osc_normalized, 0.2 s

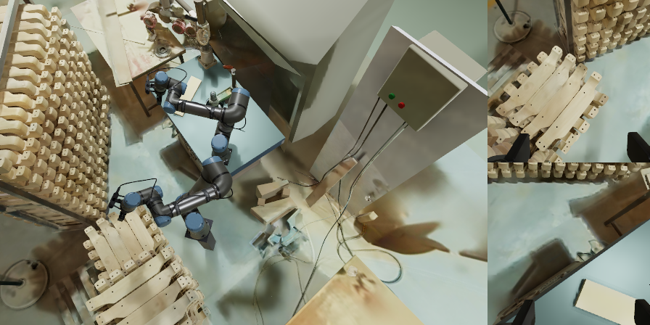R 461 -442 517, 37 -13 -92, 26 -94 24, 88. L 370 357 544, 49 3 -87, -1 -100 -4, 88. Camera -404 615 2233, 10 -39 -92, -97 -24 0

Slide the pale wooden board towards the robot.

[0.143, -0.270, -0.081, -0.094, 0.085, 0.135, -1.00, 0.000, 0.000, 0.000, 0.000, 0.000, 0.000, -1.00]
